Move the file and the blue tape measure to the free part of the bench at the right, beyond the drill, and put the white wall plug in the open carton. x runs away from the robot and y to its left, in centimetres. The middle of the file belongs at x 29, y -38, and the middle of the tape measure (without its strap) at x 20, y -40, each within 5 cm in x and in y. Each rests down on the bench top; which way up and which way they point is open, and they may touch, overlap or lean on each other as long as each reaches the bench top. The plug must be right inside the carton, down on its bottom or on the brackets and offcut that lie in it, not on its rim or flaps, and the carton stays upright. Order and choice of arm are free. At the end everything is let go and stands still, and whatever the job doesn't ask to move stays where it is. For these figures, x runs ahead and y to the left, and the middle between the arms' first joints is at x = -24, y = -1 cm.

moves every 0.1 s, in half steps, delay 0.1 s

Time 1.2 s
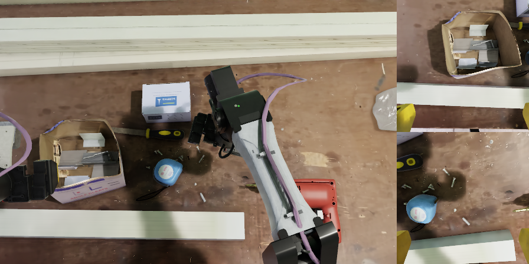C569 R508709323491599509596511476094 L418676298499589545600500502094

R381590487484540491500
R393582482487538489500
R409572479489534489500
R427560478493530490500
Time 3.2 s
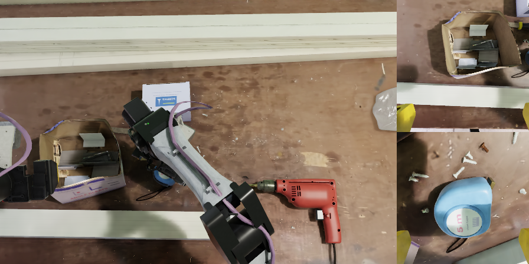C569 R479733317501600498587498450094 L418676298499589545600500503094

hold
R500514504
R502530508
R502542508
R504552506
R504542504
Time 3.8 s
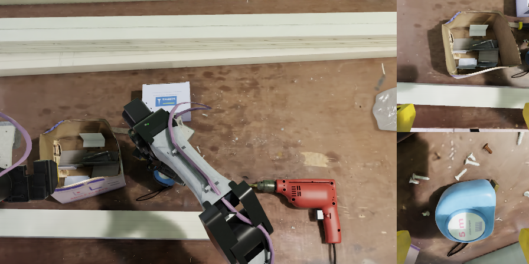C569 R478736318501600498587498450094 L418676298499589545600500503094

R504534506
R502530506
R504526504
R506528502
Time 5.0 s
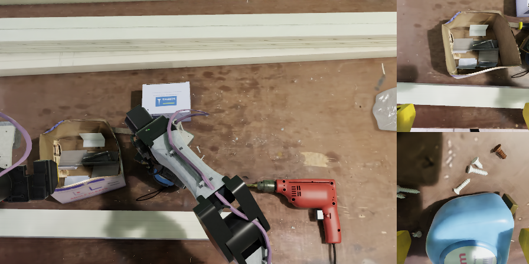C569 R478744318500600498587499450094 L418676298499589545600500503094

R508514500
R508514500498498500460
R506510500500498500460
R502506502500498500460
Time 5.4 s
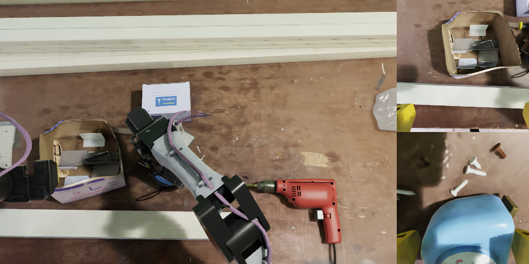C569 R478745318501600498587498450070 L418676298499589545600500503094

R500504500500498502460
R500504502500498502460
R502504500500498500460
R502504500
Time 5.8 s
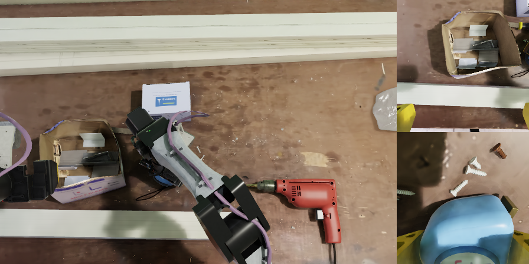C569 R478745318501600498587498451063 L418676298499589545600500503094

R502504500
R502504500
R502504500
R502504500
R502504500
R502504500
R502504500
R502480500 L518512501498496500495
R502454500 L536526502496494502495
R514432505500502502490 L556540501494490502491
R526410508 L562540502496484502494
R549418515502506502490 L560534503498478504490
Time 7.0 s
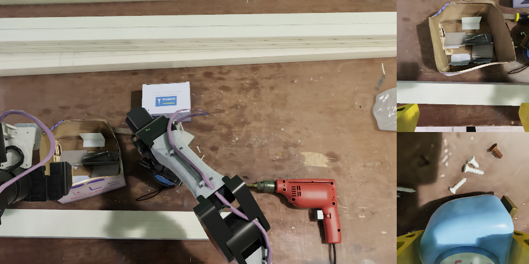C569 R479743318502600497587497451063 L425682298499592540600500501086

R569424518502508502490 L558534505500474504493
R579432519504508504490 L556536507500472504490
R585444517504508504490 L554540507498470504494
R585456513504506502490 L556542509496470504491
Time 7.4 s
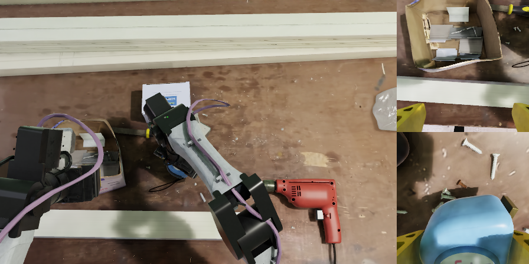C569 R490739321502600496585496447063 L437688298495593536600503505074

R579460517506504504490 L555546511496470504493
R577460521508504504490 L558550509496470504490
R575458526510504505490 L556548507496472504493
R576458528510504505490 L558548507496472502491
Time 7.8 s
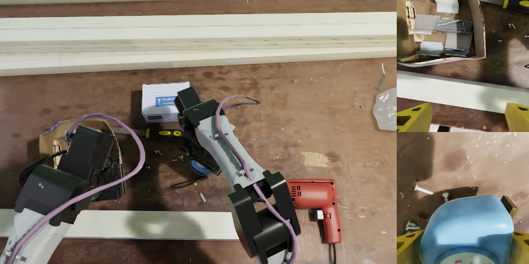C569 R504739323502600493582494443063 L449696298491594532599505513062

R576458528510504505490 L558548507494472502494
R577460524510504505490 L560548507494474504490
R577460524510504505490 L560548505494474504493
R577460524510504505490 L562544508496476504490
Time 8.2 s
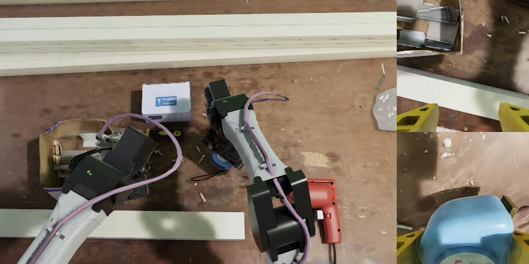C569 R518739327502600493579495439063 L460705299487596525597508521051

R577458526510504503490 L562538510498476502494
R577460526510504503490 L563534512498476500490
R577460526510504503490 L564536510496476502493
R576460528510504503490 L566538508496478502490
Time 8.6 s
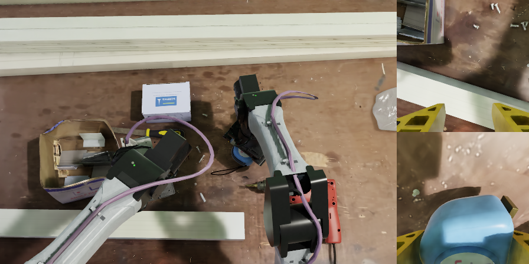C569 R531739330501600493576495435063 L472713300484597520595510528039

R578460533510506503490 L566540504494478502494
R578462535510506501490 L566542504494478500492
R576470530506504500490 L564544502492478500495
R577480524502504500490 L562548500490480499494
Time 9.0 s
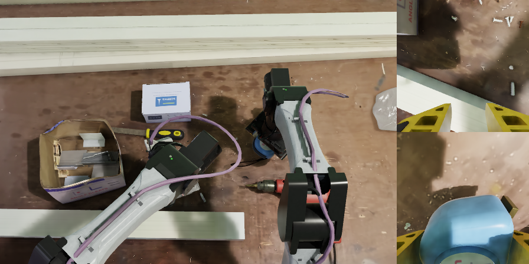C569 R545736334500600497573498432063 L483721302482597516593511535028

R579484521500504500490 L562552498490482499500
R581482521500504500490 L554550495490484499500
R581478523502504500490 L547544493492486500500
R581478523502504500490 L534534494492486500500
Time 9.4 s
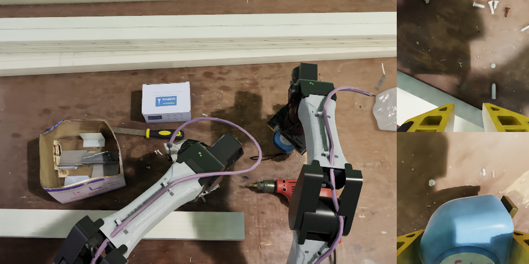C569 R558737338499600497570498428063 L493730302481598511590513541024

R579478521502504500490 L528528496494488500500
R577480519500506500490 L522524495494490500500
R577482517 L518522493494492502500
R563494514500504502490 L519522491494494502500
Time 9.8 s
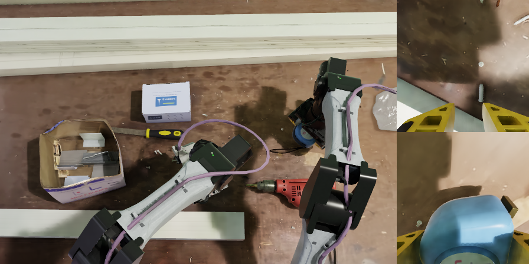C569 R572738342500600498567499426063 L498735303482598509589513544024

R550504509 L518520493494494502500
R528512502498502502490 L510514493494494502500
R512514505 L504508492494496502500
R504508508 L498502492496496502500
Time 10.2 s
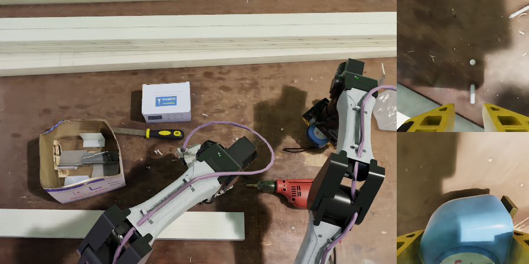C569 R580742343499600496565498424063 L501738303482598508588513546024

R501508510 L498500492
R502510508 L496500492496498504500
R502516504 L496500492496498504500
R502508506 L496500492496498504500
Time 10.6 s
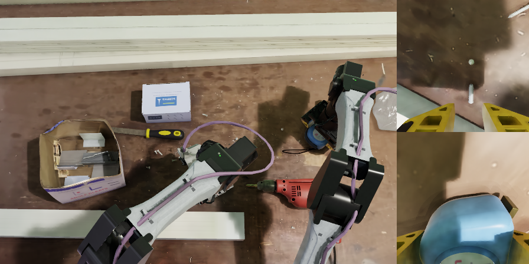C569 R580745343499600496565498424063 L501738303482598508588512546024

R500504504 L494502492496498504500
R500504502502500500532 L494502492
R500502502502500500532 L496502494
R500500504502500500528
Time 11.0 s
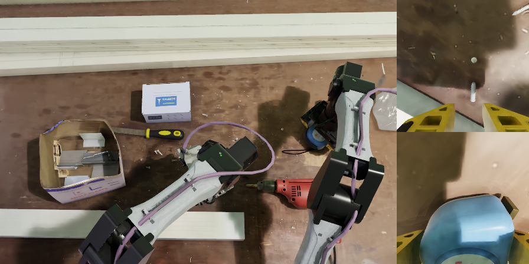C569 R581746343499600496565498424079 L501738302481598506587514547024

R502492504
R502474504
R500458504504500500500
R500440504
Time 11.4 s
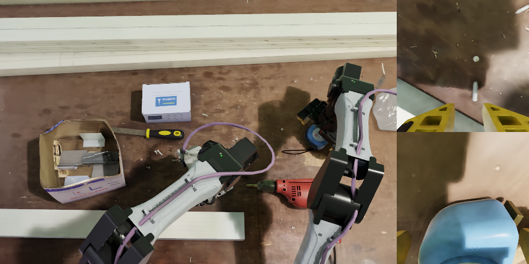C569 R581746343499600497566498425093 L501738302481598506587515547024

R500430504506502498500
R500426504506502498500
R500436500
R500432500506502498500
